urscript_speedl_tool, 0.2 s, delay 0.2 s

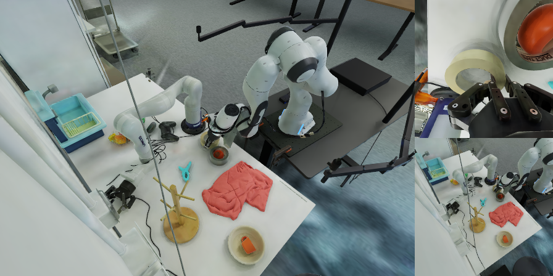R -4 1017 827, -34 93 15, -38 1 -93, 23. Camera 1049, 0 76 65, 100 0 0

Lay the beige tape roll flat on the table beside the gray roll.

speedl(in_tool([0.001, -0.002, -0.001, 0.00, 0.00, 0.00]), a=5)
rq_move(255)
